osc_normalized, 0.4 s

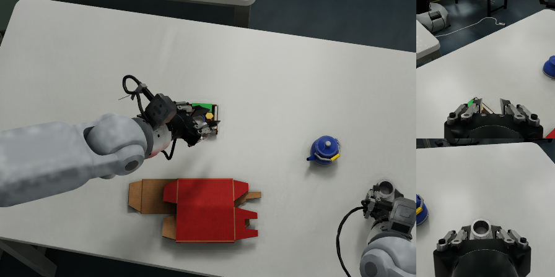R 503 -389 30, 69 -18 -70, -26 -97 0, 37. L 613 -21 92, 50 -52 -69, -72 -69 0, 33. Camera 104 -50 1204, 38 3 -92, 7 -100 0

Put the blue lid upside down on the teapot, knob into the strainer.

[0.000, -0.006, 0.000, -0.002, -0.003, 0.001, 0.34, -0.096, -0.362, 0.014, -0.041, -0.034, -0.140, 0.30]
